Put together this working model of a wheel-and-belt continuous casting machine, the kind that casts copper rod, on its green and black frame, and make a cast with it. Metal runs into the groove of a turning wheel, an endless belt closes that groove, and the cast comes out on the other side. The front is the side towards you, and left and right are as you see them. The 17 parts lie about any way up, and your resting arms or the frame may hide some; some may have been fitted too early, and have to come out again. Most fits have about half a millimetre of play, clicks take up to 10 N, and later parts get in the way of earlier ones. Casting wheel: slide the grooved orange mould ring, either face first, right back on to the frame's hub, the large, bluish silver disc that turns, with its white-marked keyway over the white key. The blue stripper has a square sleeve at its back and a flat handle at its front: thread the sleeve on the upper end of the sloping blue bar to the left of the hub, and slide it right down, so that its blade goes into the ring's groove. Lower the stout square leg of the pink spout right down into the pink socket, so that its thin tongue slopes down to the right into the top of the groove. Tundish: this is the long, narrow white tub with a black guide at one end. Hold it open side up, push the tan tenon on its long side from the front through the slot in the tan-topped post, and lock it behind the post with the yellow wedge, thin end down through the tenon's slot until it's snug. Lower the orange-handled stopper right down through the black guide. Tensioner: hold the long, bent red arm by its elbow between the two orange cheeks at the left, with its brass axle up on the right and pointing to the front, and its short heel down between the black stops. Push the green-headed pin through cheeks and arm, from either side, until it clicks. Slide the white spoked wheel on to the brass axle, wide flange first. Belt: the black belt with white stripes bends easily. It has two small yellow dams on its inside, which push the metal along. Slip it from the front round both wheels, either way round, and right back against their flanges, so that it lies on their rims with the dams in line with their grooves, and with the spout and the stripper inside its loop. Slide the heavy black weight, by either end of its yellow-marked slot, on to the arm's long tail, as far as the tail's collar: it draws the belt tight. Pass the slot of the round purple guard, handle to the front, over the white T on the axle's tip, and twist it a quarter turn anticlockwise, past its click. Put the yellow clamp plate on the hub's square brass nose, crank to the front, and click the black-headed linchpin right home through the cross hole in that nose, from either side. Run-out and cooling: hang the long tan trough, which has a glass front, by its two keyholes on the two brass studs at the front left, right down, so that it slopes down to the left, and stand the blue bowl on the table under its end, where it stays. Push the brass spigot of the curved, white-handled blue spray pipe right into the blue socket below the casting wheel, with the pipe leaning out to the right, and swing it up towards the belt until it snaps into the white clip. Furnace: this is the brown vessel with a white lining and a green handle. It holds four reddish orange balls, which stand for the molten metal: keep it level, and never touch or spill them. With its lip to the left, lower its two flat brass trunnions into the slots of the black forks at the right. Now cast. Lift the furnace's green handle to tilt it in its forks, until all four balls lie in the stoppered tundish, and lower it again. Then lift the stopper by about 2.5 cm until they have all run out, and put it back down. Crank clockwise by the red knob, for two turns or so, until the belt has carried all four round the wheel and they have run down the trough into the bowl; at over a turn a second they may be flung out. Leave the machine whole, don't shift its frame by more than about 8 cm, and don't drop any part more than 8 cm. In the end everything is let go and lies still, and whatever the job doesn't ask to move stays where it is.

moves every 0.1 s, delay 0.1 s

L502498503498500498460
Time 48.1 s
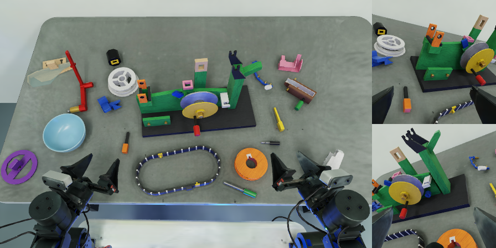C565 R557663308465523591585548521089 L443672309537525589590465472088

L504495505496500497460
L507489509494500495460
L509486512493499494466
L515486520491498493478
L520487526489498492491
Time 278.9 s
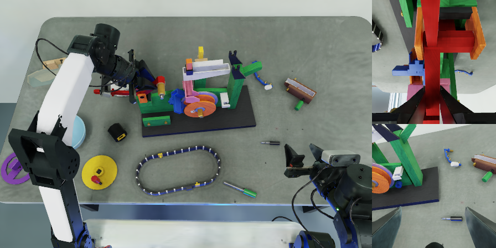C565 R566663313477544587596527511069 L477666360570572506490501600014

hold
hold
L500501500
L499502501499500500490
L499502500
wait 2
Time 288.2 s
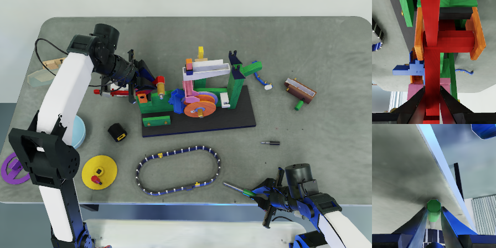C565 R545710292449582524459501409015 L476667360570572506490501600014

R498481503503496499490
R497484505506492498490
R495487508510488496490
R493487511513485494490
R492488512514484494490
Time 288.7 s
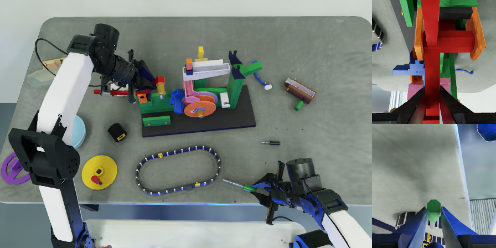C565 R543702295449582526471512405015 L476667360570572506490501600014

R492488514515483494490
R491489515516483494490
R490489515516483494490
R489489515517484494490
R489488515517484494490
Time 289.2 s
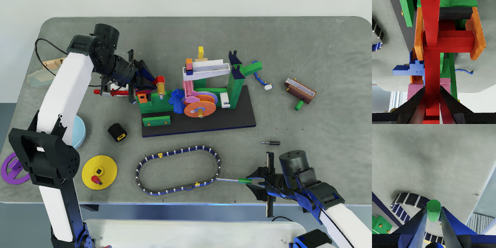C565 R538697300449580531498535406015 L476667360570572506490501600014

R488488515517484494490
R487487516517483494490
R486487515517484494490
R486487515517484494490
R485486515518484494490
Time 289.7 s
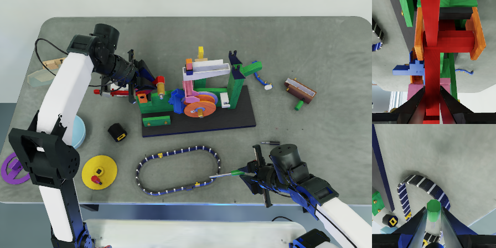C565 R532692305448577537524554419015 L476667360570572506490501600014

R485486515518484494490
R484485515518484494490
R483485514518485494490
R482485514519485494490
R482486515519485494490
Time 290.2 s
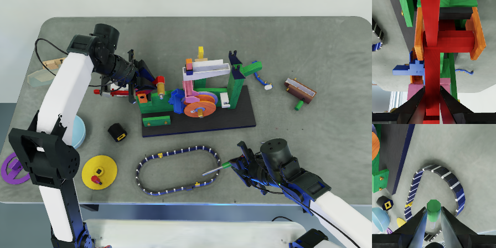C565 R525687310446573542547568443015 L476667360570572506490501600014

R482487516519485494490
R482487516520485495490
R481487517520486495490
R481487517521486495490
R481487517521487495490
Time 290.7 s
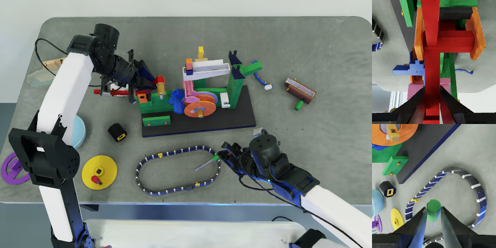C565 R517684315442566548563573474015 L476667360570571506490501600014

R481488517521487494490
R480488517521487494490
R480488517521487495490
R480487516522487495490
R480487515522488495490
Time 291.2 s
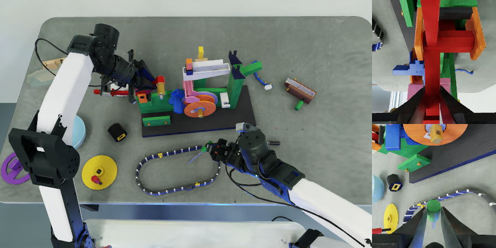C565 R509681321438558553572569508015 L476667360570571506490501600014

R486489511516492497490
R488490510514494497490
R488491510514494497490
R486490510514493497490
R491491507510495498490
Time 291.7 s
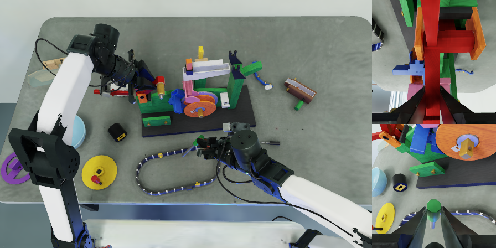C565 R503680324436552556574560529015 L476667360570571506490501600014

R492492506509496499490
R492492506510496499490
R490492507510496499490
R491492507510496498490
R491492506510496498490
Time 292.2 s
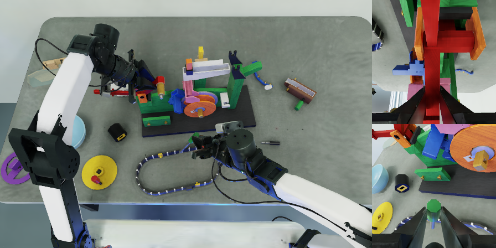C565 R500679325434549557574554539015 L476667360570571506490501600014

R493492505508497499490
R495493504506499501490
R497494504504500501490
R498495503
R499497503
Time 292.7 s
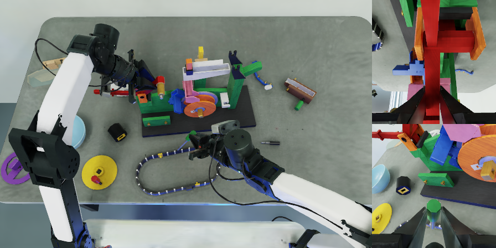C565 R499678326434547559574551544015 L476667360570571506490501600014

R499497502
R499497502
R498497502
R498496502
R499496503
R499497503
R499497502
R499497503
R499496503
R499496503
R499497503
R499497503
R499496503
R499496503
R499496503
R499496503
R499497502
R499497502
R499497502
R499498501
R499498501
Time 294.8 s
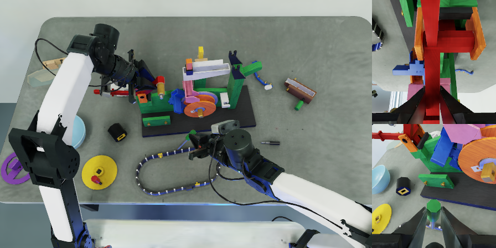C565 R499678326434546559574550545015 L476667360570571506490501600014

R492496504508496498490
R485494506515493496490
R481491507520491494490
R480489507521491494490
R481489506522492494490
R481490505522492494490
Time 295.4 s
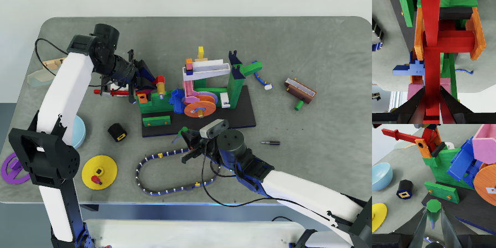C565 R492676329430537561571530564015 L476667360570571506490501600014

R481490504522493493490
R481490504522493493490
R481491502522494494490
R482491502522494494490
R482491501522495494490
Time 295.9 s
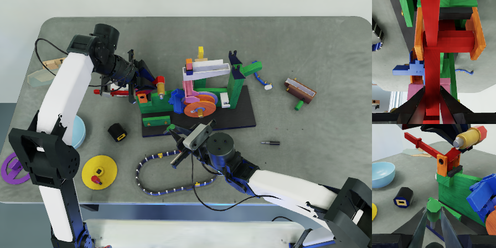C565 R483674330426526563565499576015 L476667360570571506490501600014

R483490501523495494490
R483491499523496494490
R484491498523496494490
R484492497523497494490
R484492496522497494490
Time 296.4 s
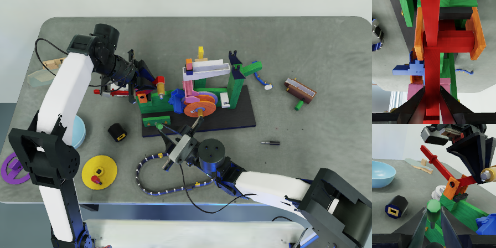C565 R476672330424512564557466575015 L476667360570571506490501600014

R485493495522498494490
R486493495523499494490
R487494495523500494490
R487494494523500494490
R489495494522500493490
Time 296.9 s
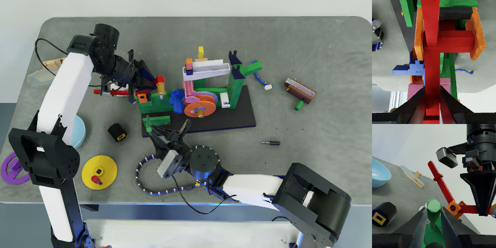C565 R469670328423499564550437559015 L476667360570571506490501600014

R490497493522500493490
R492499495521500492490
R494501497521500492490
R496503499519499491490
R497504499517499491490
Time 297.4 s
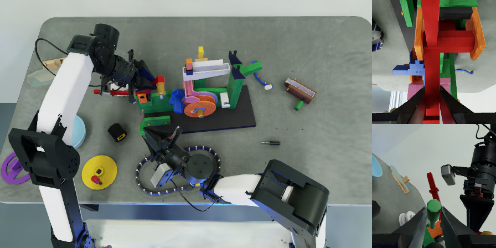C565 R466670327422489562540415536015 L476667360570571506490501600014

R498505501516498492490
R498506502515498492490
R498507503513498493490
R498506502512498494490
R499506501511499494490
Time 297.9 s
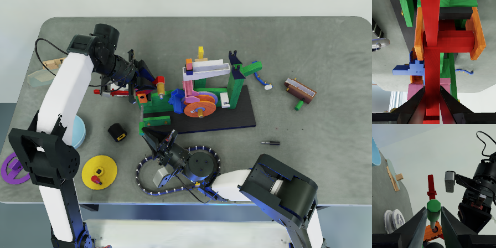C565 R465672329419486557528405516015 L476667360570571506490501600014

R500506501510499494490
R500505500509499495490
R500506500508498495490
R500505502506498497490
R500503505504499498490
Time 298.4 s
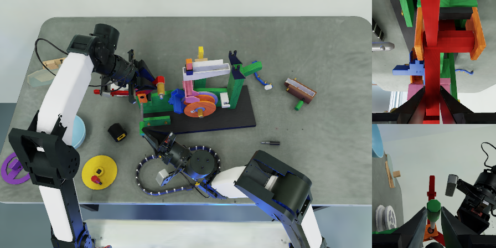C565 R465674330418485555520402504015 L476667360570571506490501600014

R499502506
R499503503
R499505501
R500505499
R500504499
